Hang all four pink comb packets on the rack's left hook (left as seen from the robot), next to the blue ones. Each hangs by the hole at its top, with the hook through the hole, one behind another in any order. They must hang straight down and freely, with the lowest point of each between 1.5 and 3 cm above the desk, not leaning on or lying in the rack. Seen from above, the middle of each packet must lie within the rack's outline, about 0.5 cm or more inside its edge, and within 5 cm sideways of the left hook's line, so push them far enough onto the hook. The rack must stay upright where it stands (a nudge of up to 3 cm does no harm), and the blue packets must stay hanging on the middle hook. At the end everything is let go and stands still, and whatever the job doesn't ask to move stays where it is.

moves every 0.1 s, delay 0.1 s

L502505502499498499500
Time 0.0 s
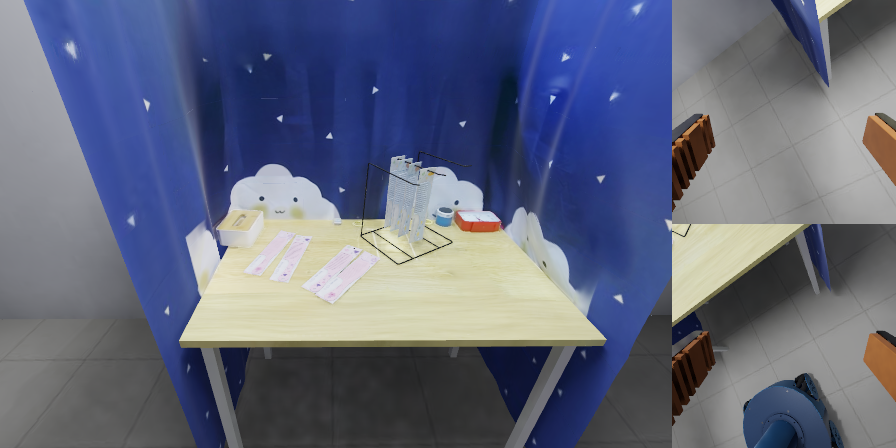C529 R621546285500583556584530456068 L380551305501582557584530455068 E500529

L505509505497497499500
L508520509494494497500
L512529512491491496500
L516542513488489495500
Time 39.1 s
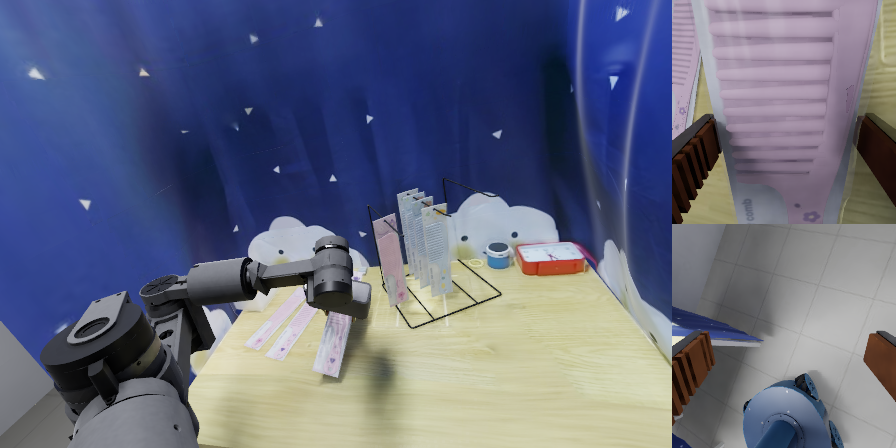C524 R610548169545583534515530406068 L470629402484587547592530476059 E556532

L523477473525487495490
L530476468527489493490
L539479466529493493490
L545482466529496493490
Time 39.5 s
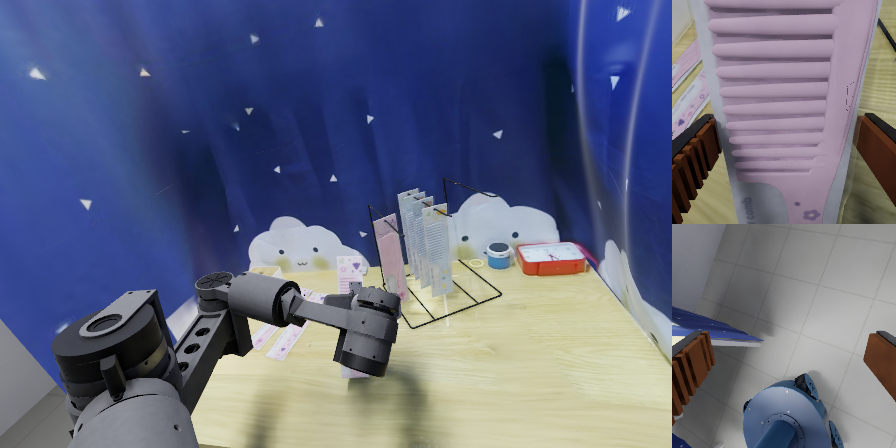C524 R610548168545583534515530406068 L481618391475560576596525512059 E556532

L546487472526499493490
L545490479524500495490
L543493489523499496490
L542496496523499497490
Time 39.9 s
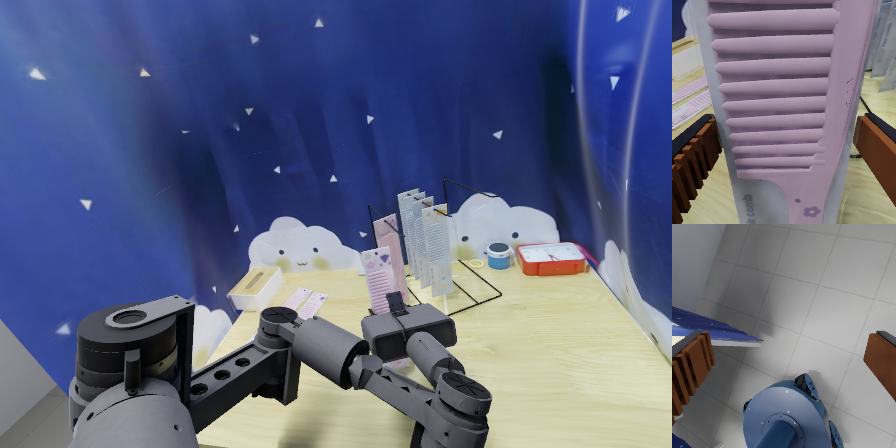C524 R610548168545583534515530406068 L500612382476528593597511522059 E556532

L535497507520498498490
L529497515516498498490
L517498519510498499490
L508499519506499500490
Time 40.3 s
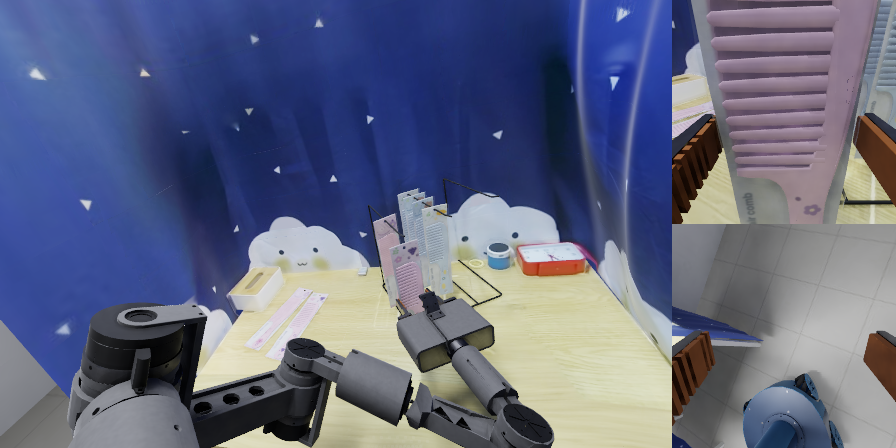C524 R610548168545583534515530406068 L513610385474504596596502526059 E556532

L503499516
L501499512
L500499508
L500500505
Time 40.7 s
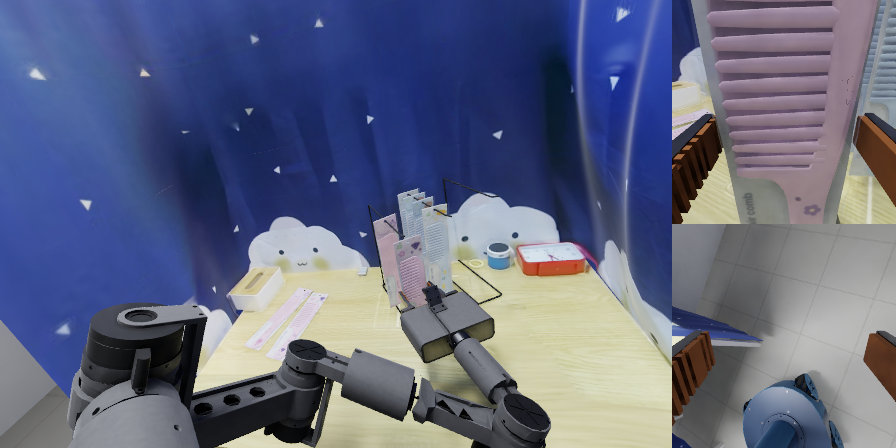C524 R610548168545583534515530406068 L515610391474499596596501526059 E556532

L500500503
hold
hold
hold
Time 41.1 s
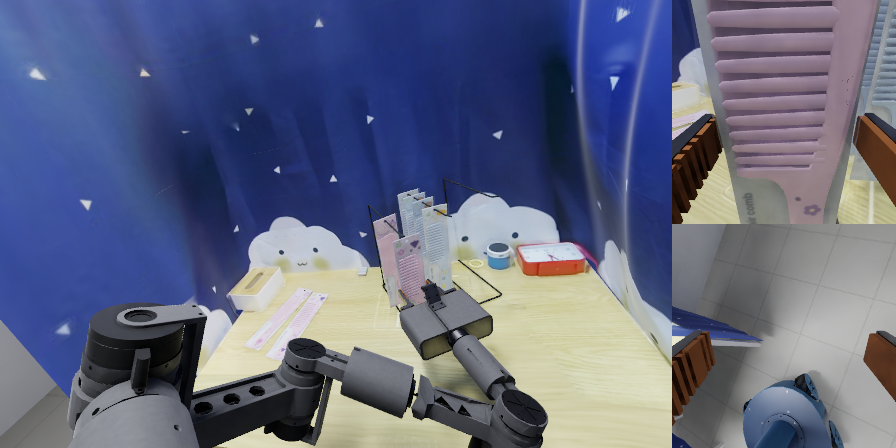C524 R610548168545583534515530406068 L515610393473499596596501527059 E556532

hold
L500500504
L500499507
L499499507
L499499507
L500499505
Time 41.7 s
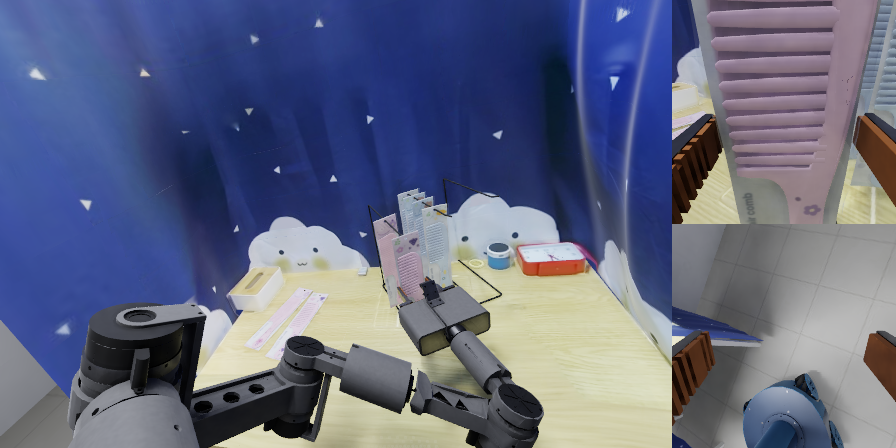C524 R610548168545583534515530406068 L515610395473499596596501527059 E556532

L500500503
L499500503
L499500504
L499501505
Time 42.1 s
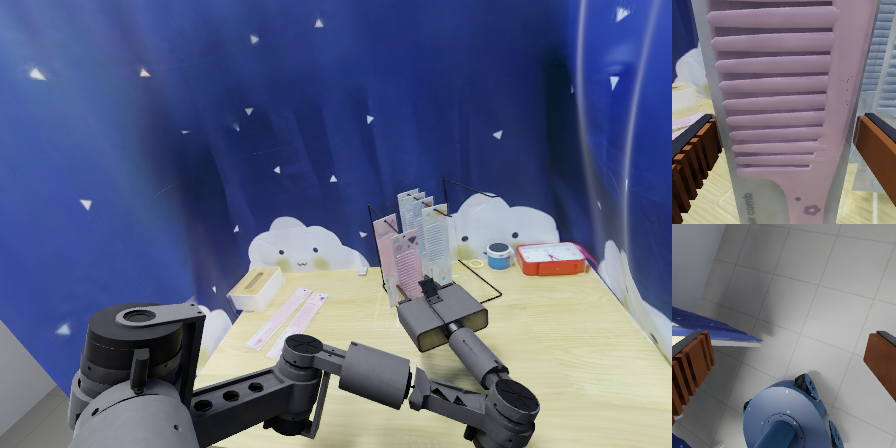C524 R610548168545583534515530406068 L515610397473499596596501527059 E556532

L499502505
L499501503
hold
hold
